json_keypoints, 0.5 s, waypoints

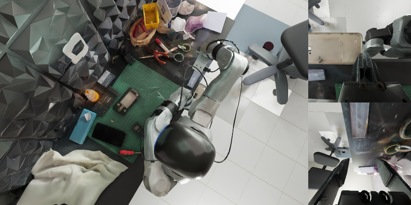R 89 -445 76, -1 -34 -94, 100 0 -1, 59. L 22 -190 12, -36 1 -93, 1 100 0, 1. Camera 96 21 921, 10 -16 -98, -86 -52 0
{"right": {"points": [90.3, -404.0, 189.0, 49.5, -445.1, 76.6, 128.8, -445.2, 75.9]}, "left": {"points": [65.1, -190.6, 124.2, 22.0, -179.5, 12.3, 21.8, -200.2, 12.2]}}

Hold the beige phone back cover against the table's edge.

{"right": {"points": [90.2, -404.0, 188.9, 48.9, -445.0, 76.6, 129.3, -445.1, 75.8]}, "left": {"points": [61.1, -189.7, 148.4, 15.3, -177.6, 37.7, 14.7, -197.6, 37.6]}}
